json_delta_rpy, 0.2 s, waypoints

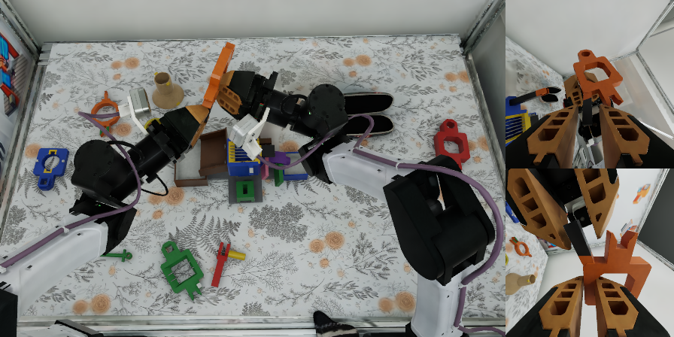R 423 56 276, 29 93 21, 3 -23 97, 12. L 366 84 274, 64 -76 12, -31 -12 94, 24. Camera 5 -2 845, 42 0 -91, -1 -100 -1

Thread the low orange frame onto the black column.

{"right": {"position": {"x": 0.1, "y": -0.3, "z": 0.3}, "rotation": {"roll": 0.4, "pitch": -0.2, "yaw": -0.1}, "grip": 0.00}, "left": {"position": {"x": -0.8, "y": -0.5, "z": -1.7}, "rotation": {"roll": 0.2, "pitch": 0.4, "yaw": 0.0}, "grip": 0.00}}
